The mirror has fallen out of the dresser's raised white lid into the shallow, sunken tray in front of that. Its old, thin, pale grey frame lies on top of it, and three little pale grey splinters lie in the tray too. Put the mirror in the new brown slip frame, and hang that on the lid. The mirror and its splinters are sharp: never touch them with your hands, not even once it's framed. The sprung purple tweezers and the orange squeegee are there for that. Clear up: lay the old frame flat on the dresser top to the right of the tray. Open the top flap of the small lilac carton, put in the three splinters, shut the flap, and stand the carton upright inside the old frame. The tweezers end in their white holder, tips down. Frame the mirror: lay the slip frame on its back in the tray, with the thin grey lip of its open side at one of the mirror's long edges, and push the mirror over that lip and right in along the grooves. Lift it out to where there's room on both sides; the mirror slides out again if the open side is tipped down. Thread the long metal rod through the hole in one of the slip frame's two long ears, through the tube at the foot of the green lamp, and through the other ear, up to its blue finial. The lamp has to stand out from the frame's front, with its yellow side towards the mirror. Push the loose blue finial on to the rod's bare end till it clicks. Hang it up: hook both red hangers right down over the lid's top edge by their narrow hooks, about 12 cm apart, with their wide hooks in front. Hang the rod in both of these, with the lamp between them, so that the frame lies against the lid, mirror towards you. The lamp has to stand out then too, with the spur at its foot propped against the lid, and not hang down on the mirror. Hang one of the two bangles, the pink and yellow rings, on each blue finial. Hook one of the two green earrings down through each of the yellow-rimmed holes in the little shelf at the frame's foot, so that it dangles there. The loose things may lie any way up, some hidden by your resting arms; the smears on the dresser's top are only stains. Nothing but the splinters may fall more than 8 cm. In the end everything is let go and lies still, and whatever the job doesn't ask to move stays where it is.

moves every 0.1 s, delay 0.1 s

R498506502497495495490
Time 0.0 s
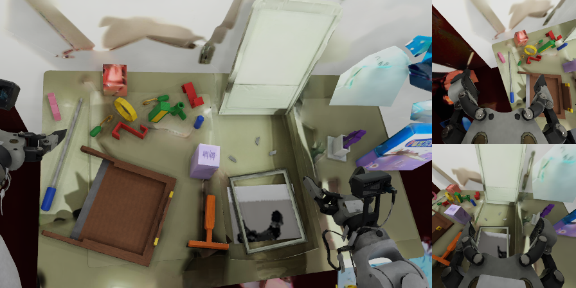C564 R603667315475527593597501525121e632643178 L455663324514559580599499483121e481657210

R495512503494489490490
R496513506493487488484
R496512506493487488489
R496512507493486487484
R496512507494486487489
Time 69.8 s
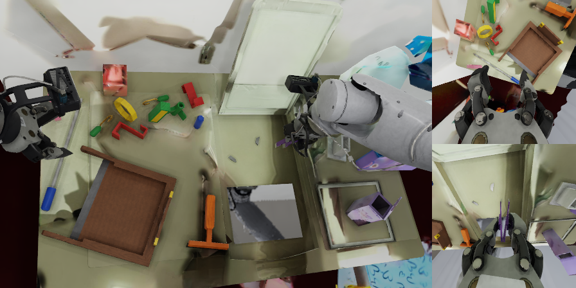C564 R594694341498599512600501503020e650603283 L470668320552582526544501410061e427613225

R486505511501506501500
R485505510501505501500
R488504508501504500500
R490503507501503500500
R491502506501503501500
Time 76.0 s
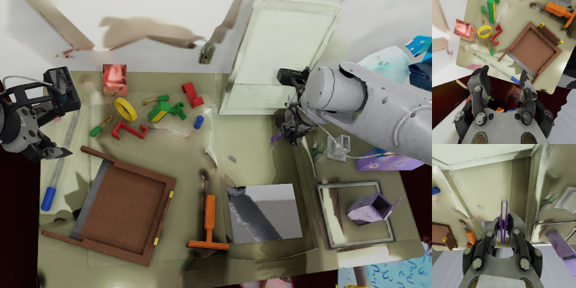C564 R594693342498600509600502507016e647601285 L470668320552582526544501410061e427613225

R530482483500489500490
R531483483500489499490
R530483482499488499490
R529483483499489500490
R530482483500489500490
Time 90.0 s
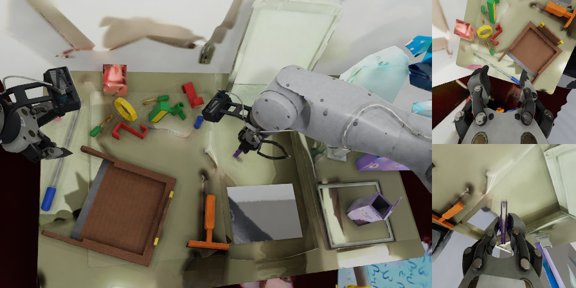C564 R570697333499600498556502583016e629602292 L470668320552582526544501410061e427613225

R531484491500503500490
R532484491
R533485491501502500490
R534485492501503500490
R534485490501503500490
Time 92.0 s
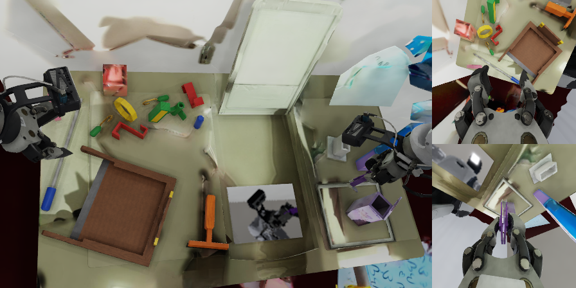C564 R634672311499600498568503573016e679591251 L470668320552582526544501410061e427613225

R523492492501502501490
R519493494
R514496494
R510499494
R508500495
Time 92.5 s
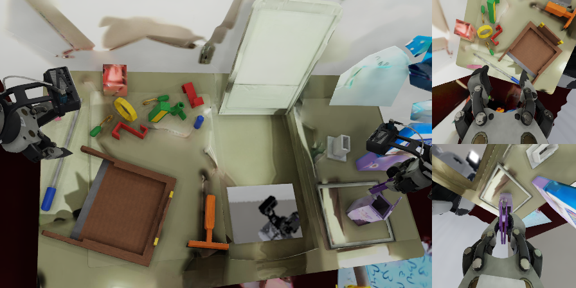C564 R643670307498600498569503572016e682593241 L470668320552582526544501410061e427613225

R507500496
R506500496
R505500496
R505500496
R505500496
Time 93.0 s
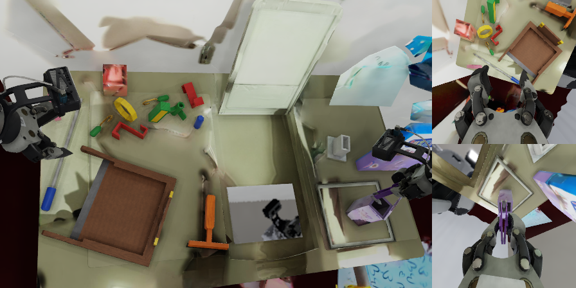C564 R645671305498600498569503572016e683594237 L470668320552582526544501410061e427613225

R503499498
hold
hold
R500499502
R500499502
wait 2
R501501501501501500490
R502504501502501501490
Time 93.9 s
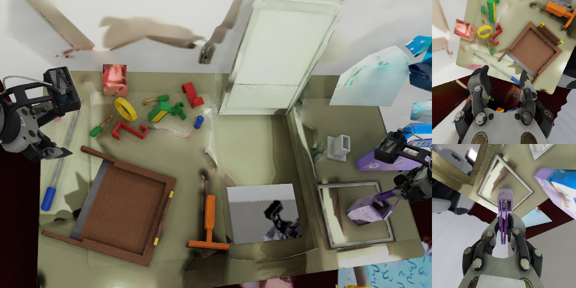C564 R646671304498600499569502572016e683594235 L470668320552582526544501410061e427613225

R502506499502500502490
R502507497501500502490
R502504497501501501514
R501502498
hold
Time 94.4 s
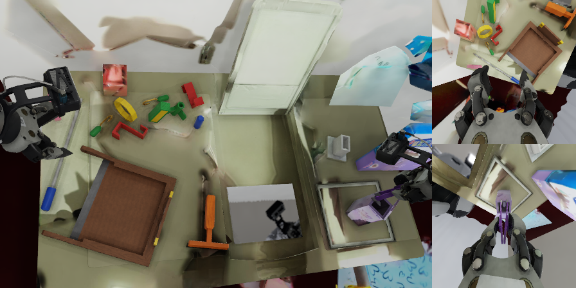C564 R647673304496600502570501572028e684594233 L470668320552582526544501410061e427613225

R500501499499500500490
R500501499499500500489
R500501499499500500492
hold
hold
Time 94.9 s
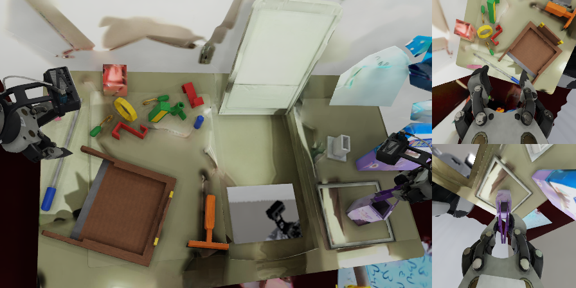C564 R647673304496600501570502572020e683594235 L470668320552582526544501410061e427613225

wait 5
R492493508500499500489
R485485516500498500489
R481486528501491499492
R481491534502485499500
R487495523501490499500
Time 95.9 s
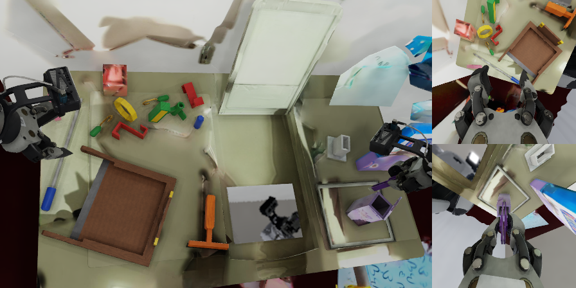C564 R641669312496600500561502579014e681592243 L470668320552582526544501410061e427613225

R491500524501490499500
R492504531500485499505
R494507537500483498500
R497508538500485498500
R499507529500489499500
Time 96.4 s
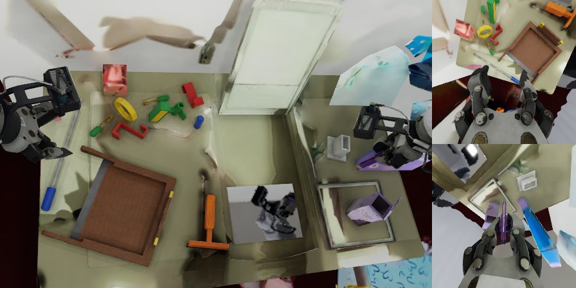C564 R637672326498600499540502592014e675590258 L470668320552582526544501410061e427613225

R500508529501489499500
R501510531501488499500
R501509529500489498500
R503510523500493499500
R504510517500495499500
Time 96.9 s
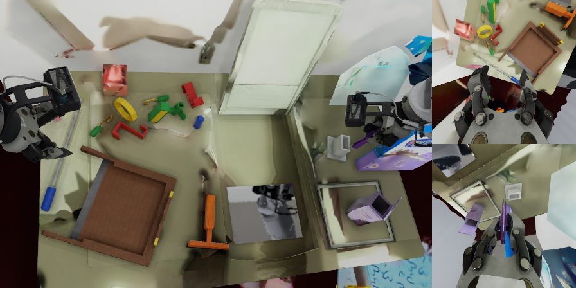C564 R638676339499600499523501597014e668590269 L470668320552582526544501410061e427613225

R506510513500497499500
R504508511501497500500
R503506509
R502504507500498500500
R502503507
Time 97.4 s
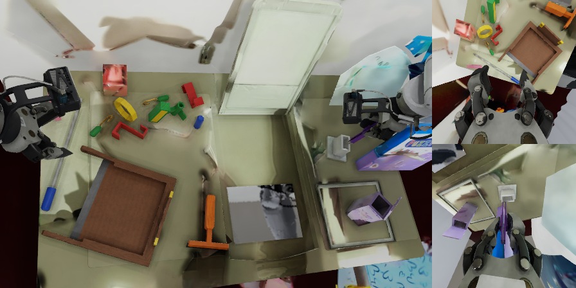C564 R640681343500600498518502598014e665592273 L470668320552582526544501410061e427613225

R502503508501498500500
R502504507e494496506
R501503506500499500500e494495506
R503499505
R500497504
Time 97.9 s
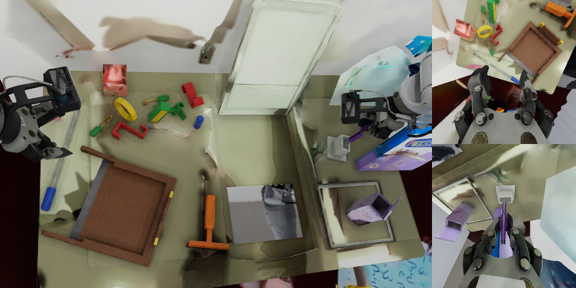C564 R641683345500600498516502599014e663592275 L470668320552582526544501410061e427613225

R500498502
R500498503
R500498503
R500498502
hold
hold
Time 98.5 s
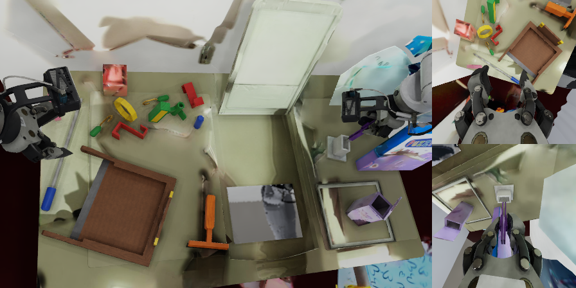C564 R641683346500600498516502599014e662592275 L470668320552582526544501410061e427613225

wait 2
R499509500500500499500
R499519500499500497500
R499516498
R499515498
R500515499
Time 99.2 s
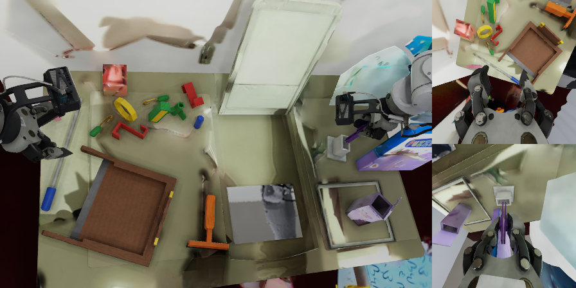C564 R641688346503600498516501599014e660594277 L470668320552582526544501410061e427613225

R500517498
R500510499
R500508499
R500508500
R500510499e496497504
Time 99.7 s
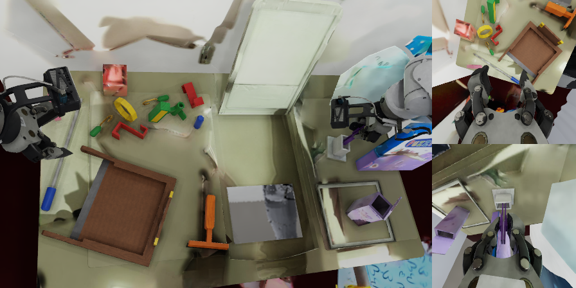C564 R641693346503600498516502599014e659595278 L470668320552582526544501410061e427613225

R500509499e496496504
R501507500
R500507501
R501506500500500500525
R500504498500500500525
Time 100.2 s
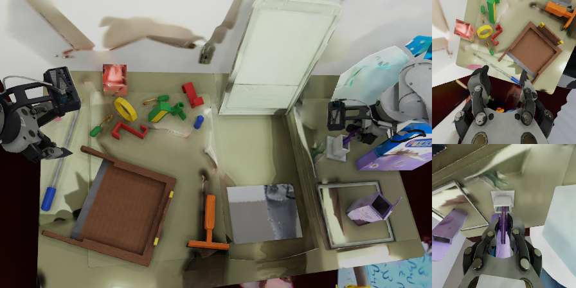C564 R641696346502600498515502599021e658595279 L470668320552582526544501410061e427613225

R501501499500500500517
hold
R501501499
R501501499
hold
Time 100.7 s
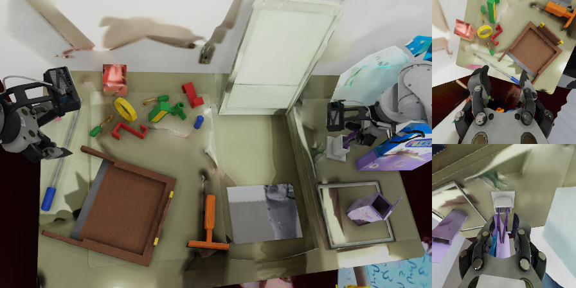C564 R641696346502600498515502599038e659594278 L470668320552582526544501410061e427613225

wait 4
R500483499
R499465499
R492454497501501501500
R488454491501502501500
R486462476501506501487
R486468466502510501487
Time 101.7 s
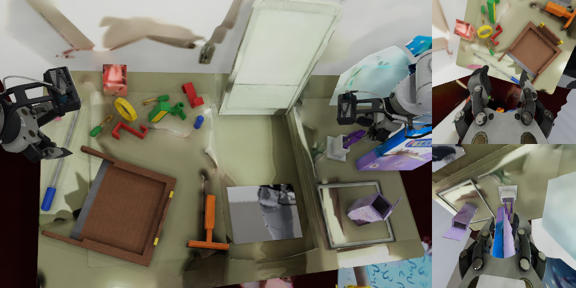C564 R638679340502600498521502598034e664588272 L470668320552582526544501410061e427613225

R493480460501511501475
R501488462501512501483
R504493465500511501490
R506494466500511502500
R508495466501512502500
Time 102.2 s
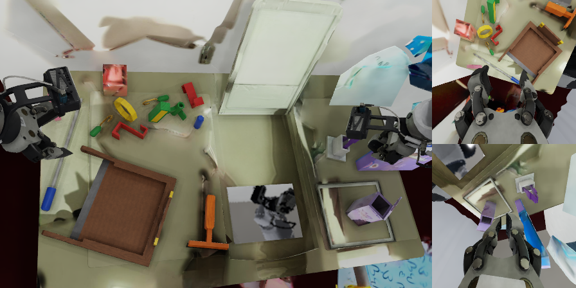C564 R638673322501600498541501591009e675587258 L470668320552582526544501410061e427613225

R509497468501511501500
R513499469500511501500
R517500471500511501500
R517501473501511501500
R510501483501507501500
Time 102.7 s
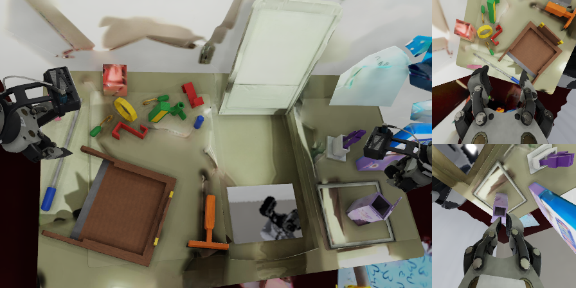C564 R645672307500600498559501581009e682591242 L470668320552582526544501410061e427613225

R508501487501505501500
R510501489501505500500
R510501489500505501500
R508501491500504501500
R506500493501503500500
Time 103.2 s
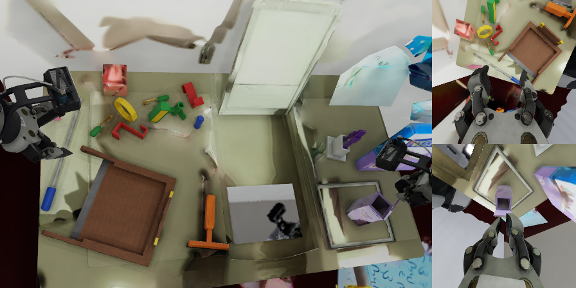C564 R650674302498600498566502575009e684595233 L470668320552582526544501410061e427613225

R505500494501503500500
R504500495
R505500496500502500500
R505500496500502500500
R504499496
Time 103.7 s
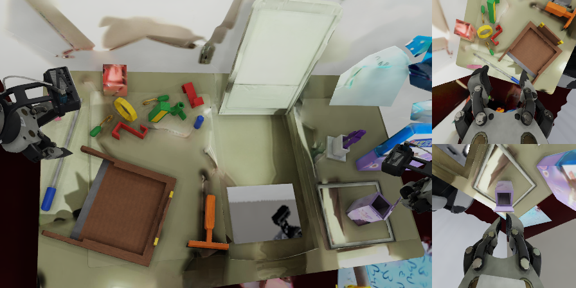C564 R652674299498600498569502573009e684597228 L470668320552582526544501410061e427613225

R502499498
hold
hold
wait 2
R499509501
R499519501501500500500
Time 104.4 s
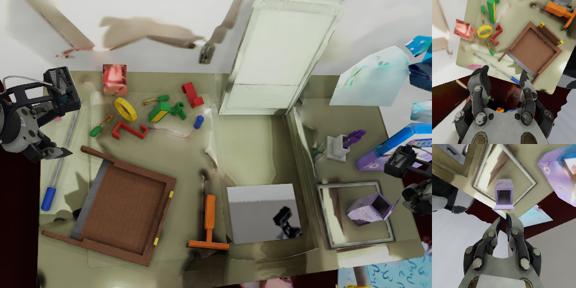C564 R653675299498600500569501572009e684597228 L470668320552582526544501410061e427613225

R496519502
R493513505
R491510509
R492511508
R493513506
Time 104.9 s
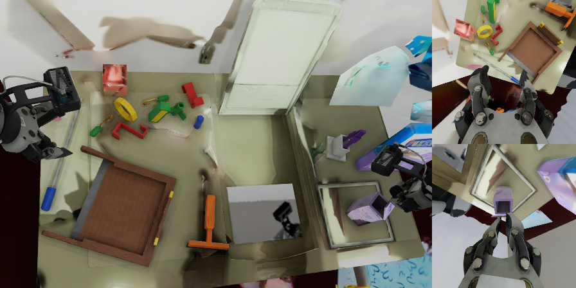C564 R650682302498600500569501572009e684595233 L470668320552582526544501410061e427613225

R494513504
R496510502
R498509501
R499509501
R499509500
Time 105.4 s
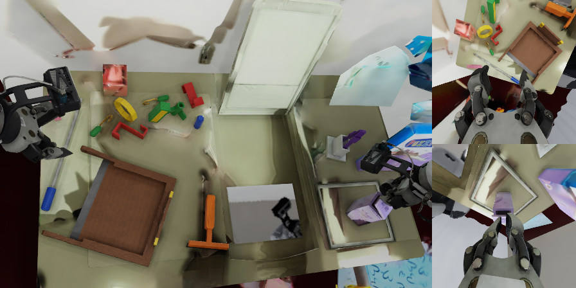C564 R648686304498600500569501572009e683594238 L470668320552582526544501410061e427613225

R500507500
R500507500
R500508500
R500509500
R500506499
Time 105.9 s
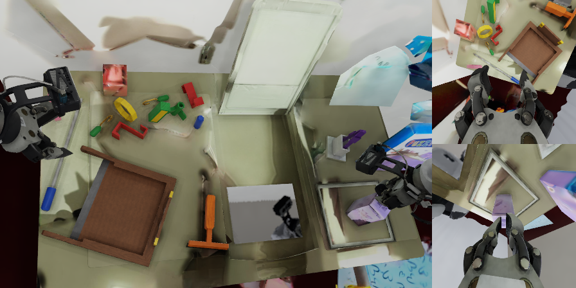C564 R647690304498600500569501572009e683593240 L470668320552582526544501410061e427613225

R501503499
R501502498
R501502498
R501502498
R501502498
R501502499
R501502499
R501502498
R501502498
R501502498
R501502498
R501502498
R501502498
R501502498
R501502498
R499483498499499500500
R497464498499498501500
R482470503501491504500
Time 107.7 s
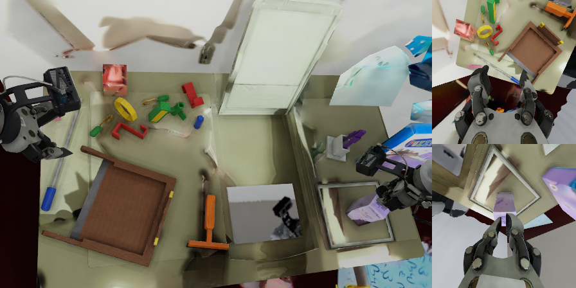C564 R647684303498600497568503573009e682593241 L470668320552582526544501410061e427613225

R473486504500484505500
R468500500498481505505
R468505501498480505505
R468508498498480505506
R470508499498481504500
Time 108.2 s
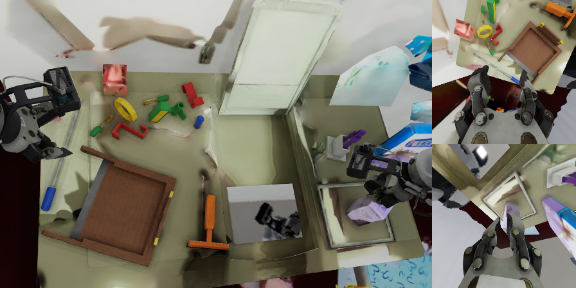C564 R632682303490599495541509591014e681591246 L470668320552582526544501410061e427613225

R470508499498481504500
R470508500498480505500
R470508499498480505505e490503524
R470508499498481504505e488505524
R468508499497481505506
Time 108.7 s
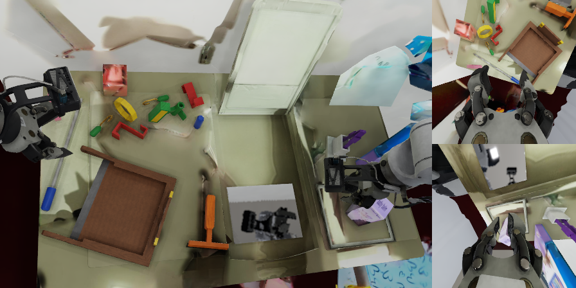C564 R617686302485598487507514599020e676591257 L470668320552582526544501410061e427613225

R469508499498481505500
R469508500498481504500
R469508499498481504500
R469508500498480505505
R469508500498481505505
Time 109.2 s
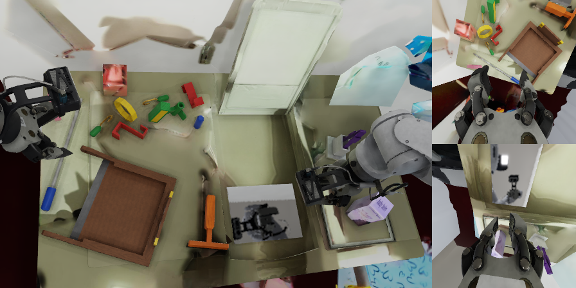C564 R603689301482596477472517594024e667592269 L470668320552582526544501410061e427613225

R468508500498481505506
R468508499498481505500
R468508499498481505500
R468508499498480504500
R472506502499480503505
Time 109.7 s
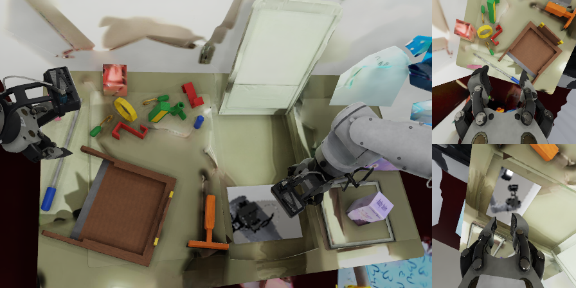C564 R587693300482593467441516579030e654592281 L470668320552582526544501410061e427613225

R471506503499480503505
R471507502499480504500e455492522
R470507501499480504500
R470508501499481504500
R468508499498481505500
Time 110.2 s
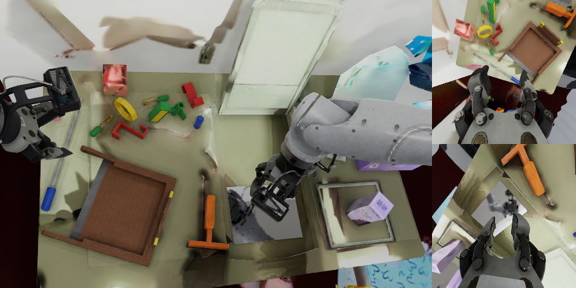C564 R573696300487591460416512553034e633588292 L470668320552582526544501410061e427613225

R468508498498481505500e451501511
R467508499498481505500e446497509
R483505502500487501500
R484504502500490501500
R483505500499489502500
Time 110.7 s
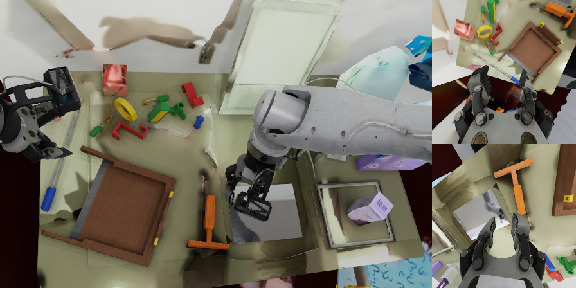C564 R562699300492589454405507529034e615590295 L470668320552582526544501410061e427613225

R480506499499488503500e463499500
R488504500500493502500e472495499
R492502501501494500500
R491501502501494501500
R489502501500494501500
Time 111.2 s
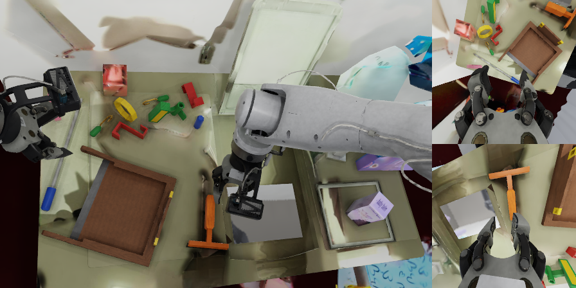C564 R555701300496588453401503515034e604590295 L470668320552582526544501410061e427613225

R491503500499495501500
R491503500500495501500
R492502499500495501500e484501497
R492502499500495501500e484501497
R495501501500496500500
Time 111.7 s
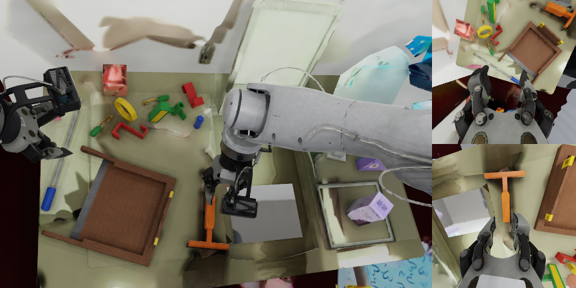C564 R551702299498587451400502507034e598592294 L470668320552582526544501410061e427613225

R496500501
hold
hold
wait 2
R499509494
R499515490501499500500
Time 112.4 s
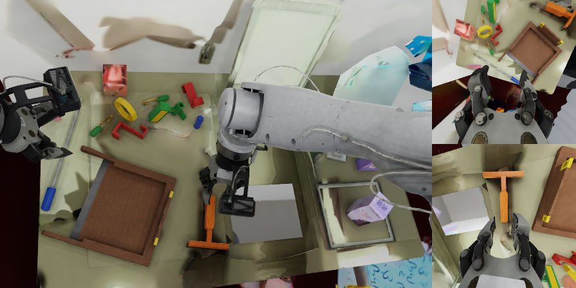C564 R551703299499588452400502505034e596593293 L470668320552582526544501410061e427613225

R499516487
R498513488
R498507492
R498506494499500499500
R498506495
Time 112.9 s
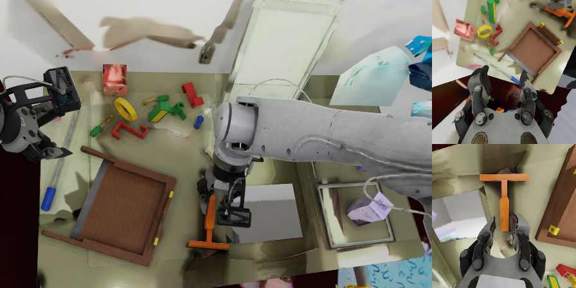C564 R551709295500588452400502504034e596596293 L470668320552582526544501410061e427613225

R499508495
R500507496
R500507496
R499506496
R499505497
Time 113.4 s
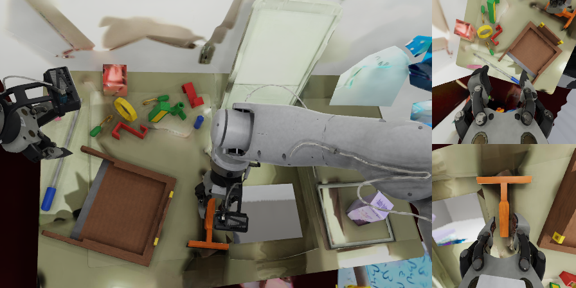C564 R551712293501588452400503504034e595598292 L470668320552582526544501410061e427613225

R499502498500500500466
R499501499501500500466
R499500499500500501478
R499500499500500501481
R500500500500500500481
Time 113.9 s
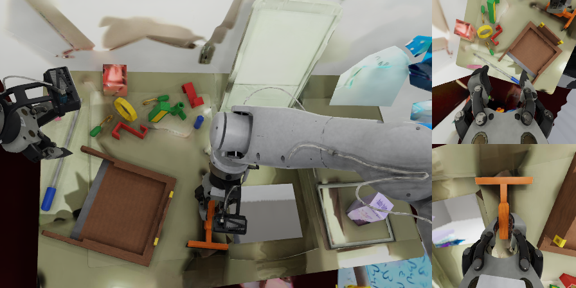C564 R550713293500588453400502504020e595598293 L470668320552582526544501410061e426612224

R501500500500500500481
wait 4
R501488500 L511506492499495500490
R503477500 L523512485499489501490
R502470503 L529516478498489501494
R515480504503498500490 L529516477498489501490
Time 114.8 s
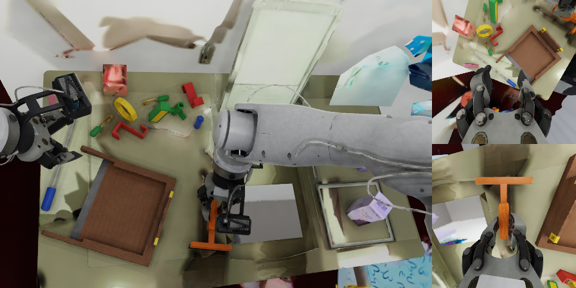C564 R551706292501588452400503503020e598593293 L477671316547582531555500417052e426612221

R527491505505496500490 L529516478499488501491
R535496504504496500490 L530516478499489500494
R535498504504497500490 L530516477498489500490
R535500504505497500490 L530516478498489501490
R535501504505496500490 L532516477498489500493
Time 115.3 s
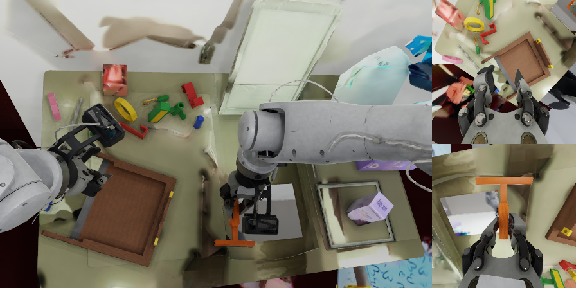C564 R566705294503592460400502496020e607585294 L490679307537584540573500432035e426615215

R535502504504496500490 L532516477498488500490
R535504504504496500490 L531516477498488500491
R535504504504496500490 L532516478498489500494
R531511503504497500490e521502499 L532516478498489500500
R528519503504498500490e518509500 L533515478498489500500
